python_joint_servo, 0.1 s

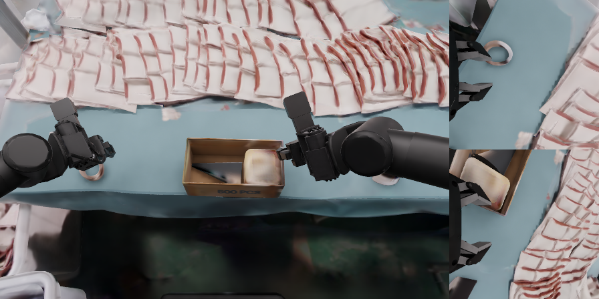R joints -120 -50 130 -116 -132 28 -49, 480 -193 160, 49 -1 -87, 31 -93 19, 73. L joints -101 66 -119 -102 150 15 58, 479 345 85, 27 11 -96, 47 -88 3, 44. Camera 145 -1 853, 42 0 -91, 0 -100 1
right.servo_j([-2.086, -0.867, 2.264, -2.022, -2.311, 0.481, -0.852])
right.gripper.move(0.073)
left.servo_j([-1.762, 1.149, -2.079, -1.776, 2.623, 0.262, 1.015])
left.gripper.move(0.044)

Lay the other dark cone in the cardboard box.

right.servo_j([-2.154, -0.916, 2.298, -1.968, -2.221, 0.658, -0.715])
left.servo_j([-1.790, 1.157, -2.088, -1.713, 2.604, 0.426, 0.968])
left.gripper.move(0.046)
